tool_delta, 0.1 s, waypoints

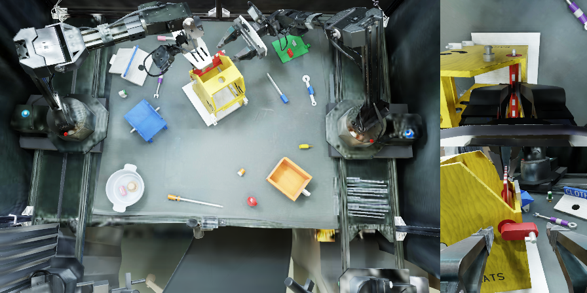R 23 922 480, -84 0 -54, -54 13 83, 54. L -56 882 418, 6 99 -13, -54 14 83, 3. Camera 1064, 1 98 19, 100 -1 0

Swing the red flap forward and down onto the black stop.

R493503506500498502500 L500499498500500500497
